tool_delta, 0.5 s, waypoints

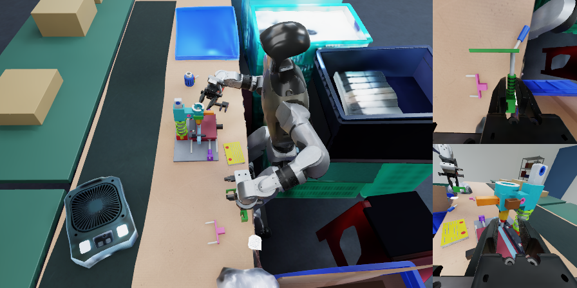R -47 814 828, -42 7 -90, -90 -12 41, 31. L 89 860 425, -1 97 25, 99 -2 11, 13. Camera 948, 0 79 61, 100 0 0

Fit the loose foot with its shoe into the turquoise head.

R528503488500516491506 L528490482502519490487
